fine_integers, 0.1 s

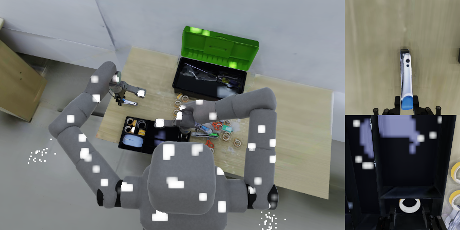R 296 -16 37, 0 0 -100, 99 -17 0, 43. L 496 323 48, 0 0 -100, -98 19 0, 20. Camera -9 24 1211, 33 2 -94, 1 -100 -2
29560,-1646,3715,-24010,-20233,47,4320,49602,32345,4822,-20029,24175,-64,2004

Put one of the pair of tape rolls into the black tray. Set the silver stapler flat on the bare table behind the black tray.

29616,-2689,6818,-24018,-20224,-120,4360,49499,32335,5324,-20005,24192,-27,3536
